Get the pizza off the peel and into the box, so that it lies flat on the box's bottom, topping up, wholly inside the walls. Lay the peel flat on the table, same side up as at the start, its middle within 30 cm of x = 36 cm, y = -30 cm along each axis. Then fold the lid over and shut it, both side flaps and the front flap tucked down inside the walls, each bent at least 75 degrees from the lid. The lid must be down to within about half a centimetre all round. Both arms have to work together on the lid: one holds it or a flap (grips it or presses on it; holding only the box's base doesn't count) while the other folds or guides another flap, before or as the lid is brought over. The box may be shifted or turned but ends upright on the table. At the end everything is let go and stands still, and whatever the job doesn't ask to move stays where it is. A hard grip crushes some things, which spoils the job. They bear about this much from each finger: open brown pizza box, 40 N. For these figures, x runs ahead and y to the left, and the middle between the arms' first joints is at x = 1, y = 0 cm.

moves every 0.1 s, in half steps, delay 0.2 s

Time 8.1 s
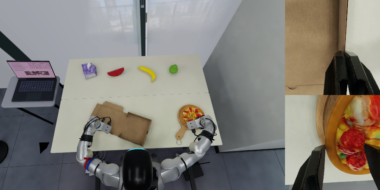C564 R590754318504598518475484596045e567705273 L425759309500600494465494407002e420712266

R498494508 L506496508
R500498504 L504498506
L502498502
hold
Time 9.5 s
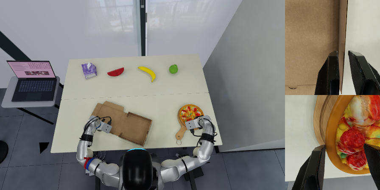C564 R584749317504598521474481595045e571704266 L426758310500600495464495407014e421712267

R414482495506494504490 L500512496
R420484492506494502490e505478486 L502520492
R422486492506494502490e502480492 L500514498
R421492488504496502490 L500514498498500498500
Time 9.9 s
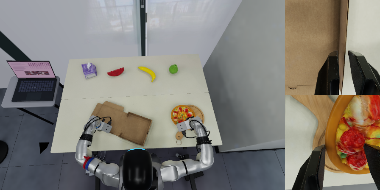C564 R570747315502597522469480593045e573702261 L426759310500600495464495407014e420709267

R421498486502496504490 L500514498e500488504
R425496486502496502490 L498510498e500484504
R423498486502494500490 L498506496
R429500488504496498490 L500506496
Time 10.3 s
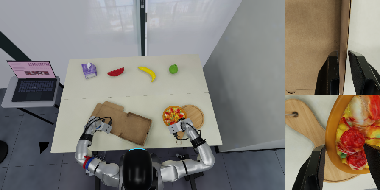C564 R556745313500597524465478591045e573700261 L426761310501600495464496407014e420709267

R431500486504496498490 L498502500500498500487
R431502484502496498490e484510539 L498500502502498500487
R433502486e480504543
R433508482500498498490
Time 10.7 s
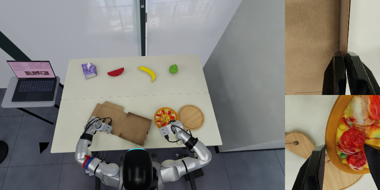C564 R542745311498597525461476589045e571704266 L427762309502600494464495407003e420708267

R429512478498496498490 Le500484504
R433508482 Le500482504
R433506484502498498490 L500504496
R431506484502498498490e443492563 L500506494
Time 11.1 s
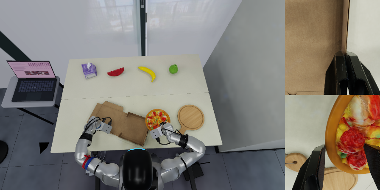C564 R528745308497597525457476587045e566706275 L426761310501600496464496407002e420707267

R433506486502496498490e437484561
R435510484500498498490
R429514482500498498490
R431508486502498500490
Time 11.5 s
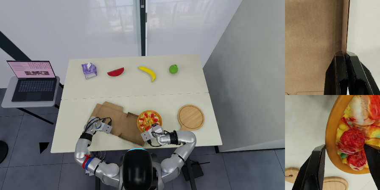C564 R515745305497596527453475585045e555705286 L426762309502600494465495406002e420706267

R440508491
R448506493502502500490
R452504495504500500490 Le502488504
R460502496 Le502486504
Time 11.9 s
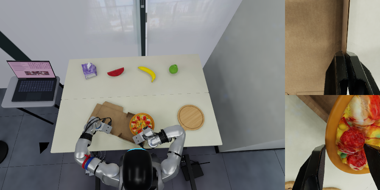C564 R503747302497596526451476584044e541704293 L426762309501600494465495406002e420705267

R466502498502500502490e464492506
R472500501 L500506496
R478500499502498502490
R476498501
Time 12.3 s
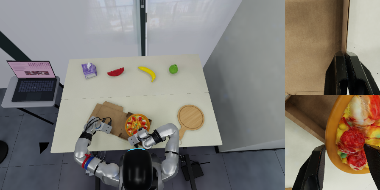C564 R497748301498596527450476583044e533703295 L426761309501600495465496406002e420704268

R474500503506498502490
R476502501
R478502499
R482498501
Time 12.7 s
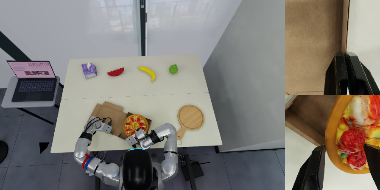C564 R494749301498596527449476583044e530704296 L426762309501600494465495407002e420704268

R486498501
R490496501
R490496501
R490496499
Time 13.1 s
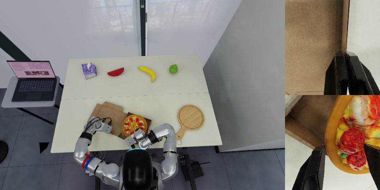C564 R492749301498596527449476583044e528704296 L426762309501600495465495407002e420704268

R490496499
R494496500
R496496500
R496496500
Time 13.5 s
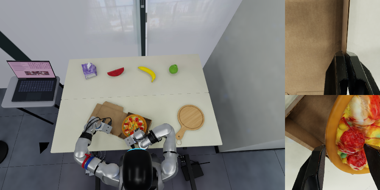C564 R492749301498596527449475582044e528705296 L426762309501600495465496407002e420704268

R498498498
hold
hold
hold
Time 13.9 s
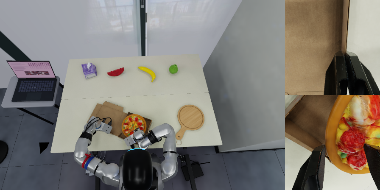C564 R491749301497596528449475582044e528705295 L426762309501600495465496407002e420704268

R496518496500504502490
R492540496498504504490
R494534498
R500514502
R502502504
hold
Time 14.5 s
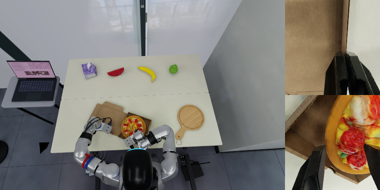C564 R490754300495596527451475583044e527709295 L426762309501600495465496407002e420704268

R502504500
R502504498
R502504498
hold
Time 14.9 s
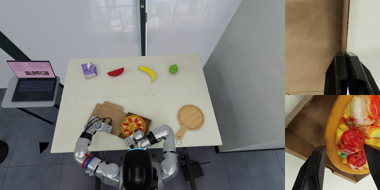C564 R490754300495596527451474583044e527709295 L426762309501600495465496407002e420704268

hold
R500520498502502500490
R500538494504504500490
R500536498506504500490
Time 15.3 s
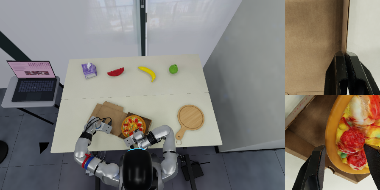C564 R490754300496596527451474583044e527710294 L426762309501600495465496407002e420704268

R500522502506502500490
R500514504
R500514500
R500508502
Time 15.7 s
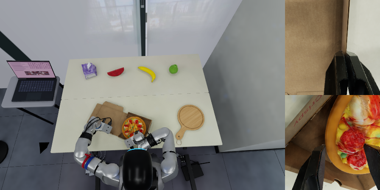C564 R490760299496596529452473584044e527715293 L426762309501600495465496407002e420704268

R500504500
R500504500500500498514
R500504500500500498513
R500504498500500498511
